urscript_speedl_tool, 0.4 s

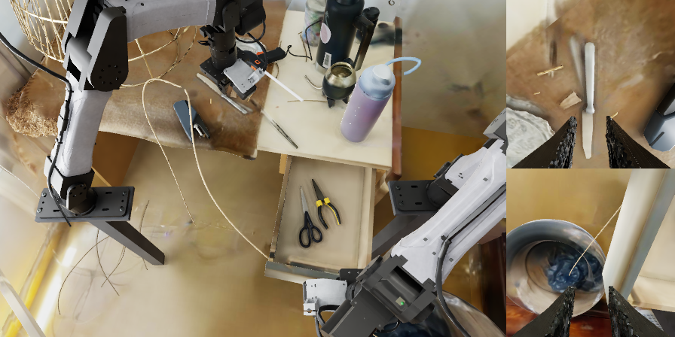R 168 721 60, -4 100 0, 2 0 100, 33. L -80 686 566, -2 100 -1, -70 -2 -71, 29. Camera 748, -2 90 44, 100 2 0

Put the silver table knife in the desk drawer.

speedl(in_tool([0.000, 0.000, 0.000, 0.00, 0.00, 0.00]), a=5) # right
rq_move(163) # right
speedl(in_tool([0.005, -0.002, 0.058, 0.00, 0.00, 0.00]), a=5) # left
rq_move(178) # left
